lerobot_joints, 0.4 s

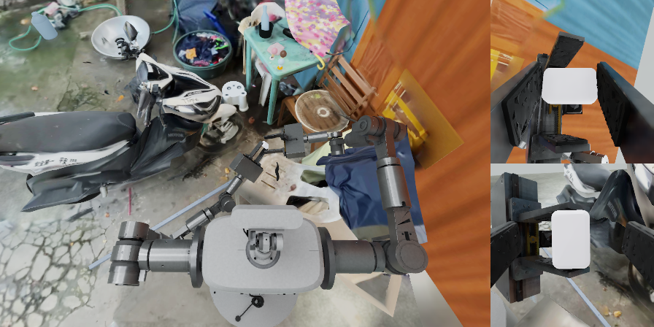R joints 7 90 -71 -72 -104 58 -148, 541 -52 800, 0 96 -27, 100 -1 -4, 76. L joints -91 -96 145 -93 -38 -21 -73, 538 -34 789, 70 -59 41, 3 59 81, 38. Camera -120 39 1843, 47 1 -88, 1 -100 -1
{"right_j1.pos": 7.0, "right_j2.pos": 90.1, "right_j3.pos": -71.2, "right_j4.pos": -72.2, "right_j5.pos": -104.1, "right_j6.pos": 58.1, "right_j7.pos": -148.4, "right_grip.pos": 80, "left_j1.pos": -90.7, "left_j2.pos": -95.9, "left_j3.pos": 145.4, "left_j4.pos": -93.0, "left_j5.pos": -37.8, "left_j6.pos": -21.2, "left_j7.pos": -73.1, "left_grip.pos": 41}

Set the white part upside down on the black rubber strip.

{"right_j1.pos": 7.0, "right_j2.pos": 90.1, "right_j3.pos": -71.2, "right_j4.pos": -72.2, "right_j5.pos": -104.1, "right_j6.pos": 58.1, "right_j7.pos": -148.4, "right_grip.pos": 0, "left_j1.pos": -90.7, "left_j2.pos": -95.9, "left_j3.pos": 145.3, "left_j4.pos": -93.0, "left_j5.pos": -37.9, "left_j6.pos": -21.2, "left_j7.pos": -73.1, "left_grip.pos": 0}
